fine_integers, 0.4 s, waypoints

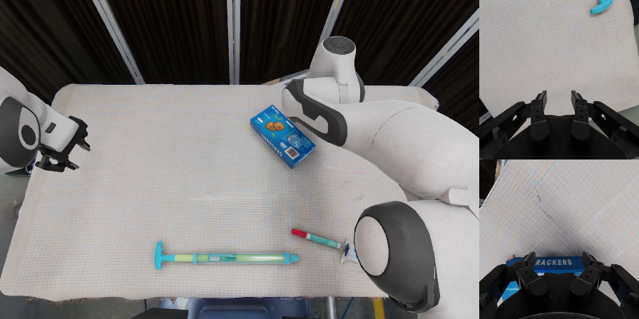R 697 -193 73, -2 0 -100, -72 -69 1, 84. L 471 418 226, 0 -1 -100, -95 31 0, 44. Camera 233 3 870, 37 1 -93, 6 -100 1
69693,-19304,7280,28824,-12279,-206,8406,47108,41764,22580,18423,-25380,40,4408

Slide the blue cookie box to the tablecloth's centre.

69286,-18464,3272,28843,-12392,44,8430,47108,41764,22580,18423,-25380,40,4397
